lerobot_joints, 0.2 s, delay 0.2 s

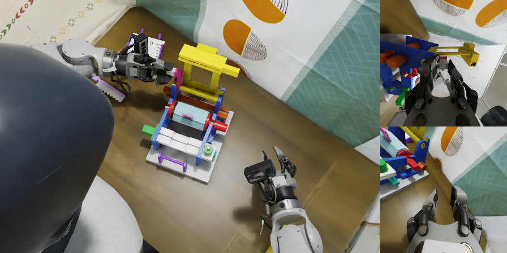R joints -52 -18 19 -98 -58 3 -23, 454 -232 151, 73 64 -23, 66 -59 47, 31. L joints 45 -42 -22 -77 -72 -17 -38, 487 116 190, 47 -88 -6, 26 7 96, 20. Camera 113 -203 1105, 28 19 -94, 55 -83 0
{"right_j1.pos": -51.8, "right_j2.pos": -17.6, "right_j3.pos": 18.9, "right_j4.pos": -98.0, "right_j5.pos": -58.5, "right_j6.pos": 3.1, "right_j7.pos": -22.9, "right_grip.pos": 26, "left_j1.pos": 44.8, "left_j2.pos": -42.4, "left_j3.pos": -21.9, "left_j4.pos": -76.8, "left_j5.pos": -72.2, "left_j6.pos": -16.7, "left_j7.pos": -37.6, "left_grip.pos": 17}

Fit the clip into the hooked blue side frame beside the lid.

{"right_j1.pos": -51.8, "right_j2.pos": -17.6, "right_j3.pos": 18.9, "right_j4.pos": -98.0, "right_j5.pos": -58.5, "right_j6.pos": 3.1, "right_j7.pos": -22.9, "right_grip.pos": 26, "left_j1.pos": 45.2, "left_j2.pos": -42.9, "left_j3.pos": -21.7, "left_j4.pos": -76.0, "left_j5.pos": -71.9, "left_j6.pos": -17.4, "left_j7.pos": -37.8, "left_grip.pos": 0}
